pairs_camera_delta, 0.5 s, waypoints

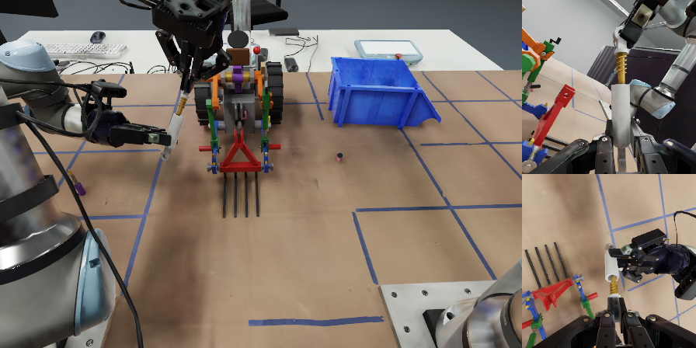R -135 -165 558, -34 62 71, -92 -38 -11, 8. L -184 -69 603, 96 19 -21, -24 18 -95, 21. Camera 562, 1 -71 -70

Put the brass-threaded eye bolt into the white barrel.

R: position x=-3 y=+7 z=+2 rotation rx=-0.4 ry=+0.2 rz=-0.2 grip=-8 | L: position x=+0 y=+0 z=+0 rotation rx=+0.1 ry=+0.1 rz=+0.0 grip=-21
